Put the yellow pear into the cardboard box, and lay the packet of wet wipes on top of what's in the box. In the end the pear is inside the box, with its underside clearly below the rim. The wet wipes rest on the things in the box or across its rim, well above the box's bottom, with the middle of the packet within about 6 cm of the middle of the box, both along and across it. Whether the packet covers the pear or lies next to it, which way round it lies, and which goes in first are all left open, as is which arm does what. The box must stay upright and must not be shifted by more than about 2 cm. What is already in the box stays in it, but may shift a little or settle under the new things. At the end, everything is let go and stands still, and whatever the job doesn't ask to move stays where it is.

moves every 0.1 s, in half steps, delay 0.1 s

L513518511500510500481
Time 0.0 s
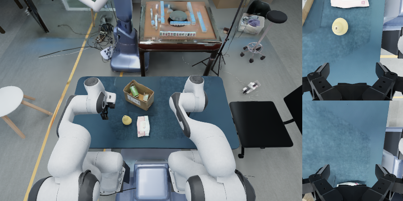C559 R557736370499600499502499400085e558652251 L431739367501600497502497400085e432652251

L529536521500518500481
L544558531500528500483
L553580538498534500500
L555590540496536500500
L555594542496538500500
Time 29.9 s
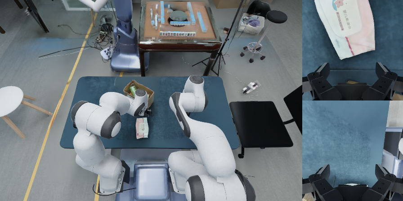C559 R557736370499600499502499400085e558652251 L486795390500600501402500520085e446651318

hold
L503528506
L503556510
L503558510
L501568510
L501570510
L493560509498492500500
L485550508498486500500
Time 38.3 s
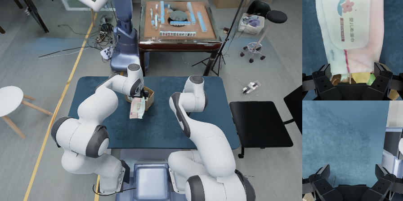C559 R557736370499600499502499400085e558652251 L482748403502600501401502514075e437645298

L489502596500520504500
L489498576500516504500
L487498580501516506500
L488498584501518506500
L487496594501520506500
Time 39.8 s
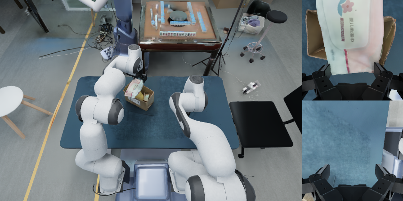C559 R557736370499600499502499400085e558652251 L479751445502600500410502543075e445660333

L493544547501518506500
L496550535501518506500
L497550527502512504500
L499540522504508504500
L498530516506504503500
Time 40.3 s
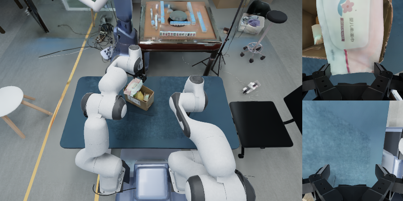C559 R557736370499600499502499400085e558652251 L478759452502600498414503551075e447666341

L497520512506504503500
L497510510506502503500e487502506
L497506508507502505500e484500504
L493506507507502505500
L491508507507500507500
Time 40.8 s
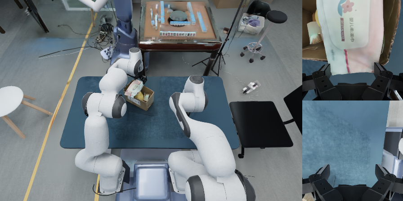C559 R557736370499600499502499400085e558652251 L479766453503600497415504552075e446669344

L491512507507500509500
L491516505507500509500
L491514505507500509500
L490510503507500509500
L490504503507500509500
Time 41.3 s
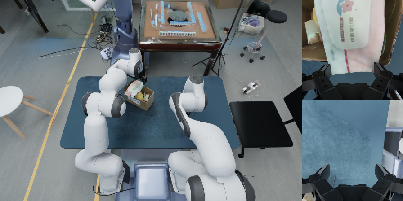C559 R557736370499600499502499400085e558652251 L479768453505600497415505552075e445670345

L488500501507500509500
L488498501507500509500
L488496501507500509500
L490496499505500509500
L492496497503500508500
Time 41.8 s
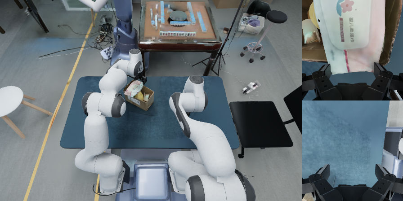C559 R557736370499600499502499400085e558652251 L478769454503600499415503553075e445670345

L493494495
L495494495
L495494495
L497494494
L497494494
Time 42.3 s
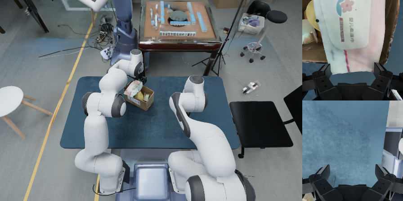C559 R557736370499600499502499400085e558652251 L478769454500600500415500553075e445670345

L500494496
L500496498
hold
hold
hold
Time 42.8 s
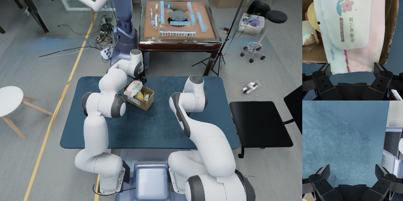C559 R557736370499600499502499400085e558652251 L477769454500600500415500553075e445669344

hold
L496498502
L493496505
L491498505
L489500507
L491500507
L495500507
L496500504500500498510
L498500504500500498510
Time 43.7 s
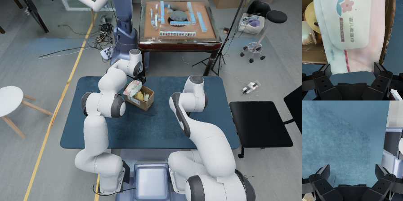C559 R557736370499600499502499400085e558652251 L476769454500600500415499552075e445669344

L498500504500500498509
L498500504
L500502504
L502502504
L502502504
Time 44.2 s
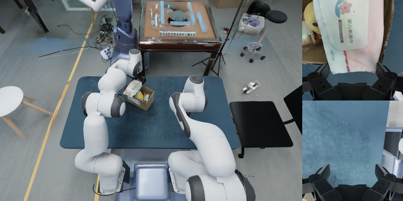C559 R557736370499600499502499400085e558652251 L475768454500600501414499552085e444669344

L504502504
L504502504
L504502504
L507500507500516498500
L511498511500528498500
L518492518500538500500
L525488525498542500500e481524526
L526460533498532500500e479528531
L523436544498520500500
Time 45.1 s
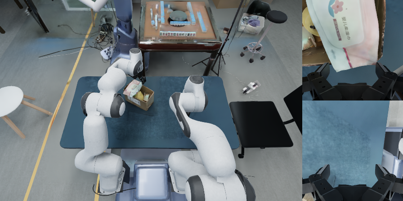C559 R557736370499600499502499400085e558652251 L478766455500600501424500566085e444669345

L516412552500510500500
L513400557
L509432545
L506468534e498536530
L505502524e497532529
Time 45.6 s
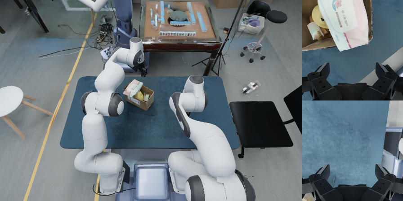C559 R557736370499600499502499400085e558652251 L480748461502600501428501569085e442671347

L504520518
L500522516
L498516514
L499508512
L501502508
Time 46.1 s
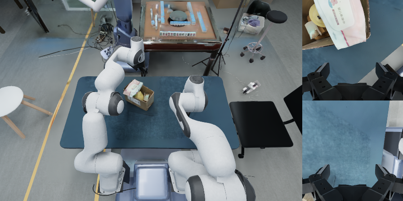C559 R557736370499600499502499400085e558652251 L481750463501600500429500571085e442674349

L502498504
L502496500
L502496496
L502498496
L500500496
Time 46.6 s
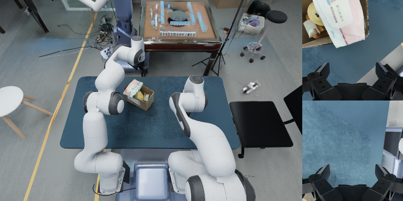C559 R557736370499600499502499400085e558652251 L481750464501600500429500570085e442676351

L498500496
L498500496
L498500496
L498500496
L498500496
L498500496
L498500496
L498500496
L498500496
L498500496
L498500496
L498500496
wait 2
L498496498
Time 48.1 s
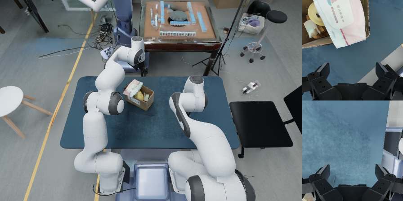C559 R557736370499600499502499400085e558652251 L481750463500600500429500570085e442675350

L500496498
hold
hold
hold
hold
L500502504
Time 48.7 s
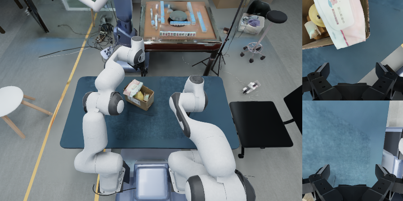C559 R557736370499600499502499400085e558652251 L481750463500600500429500570085e442675350

L500502504
L502500504
hold
hold
hold
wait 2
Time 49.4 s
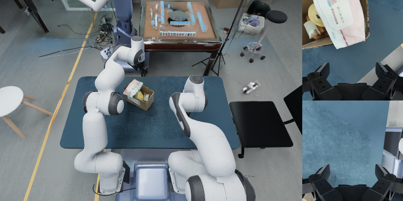C559 R557736370499600499502499400085e558652251 L481750463500600500429500570085e442675350

hold
hold
hold
hold
hold
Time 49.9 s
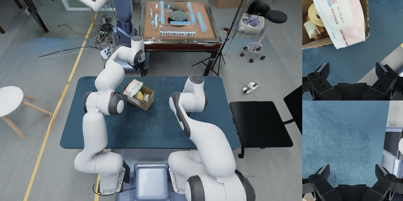C559 R557736370499600499502499400085e558652251 L481750463500600500429500570085e442675350

done
